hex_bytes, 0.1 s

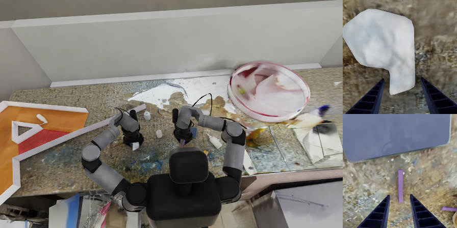R 53 1129 550, 0 100 0, 95 0 -32, 34. L -263 1153 545, 0 100 0, 99 0 16, 62. Camera 1166, -2 82 57, 100 2 0

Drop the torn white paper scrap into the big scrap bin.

800800800800800800ACC80080080080080080070C
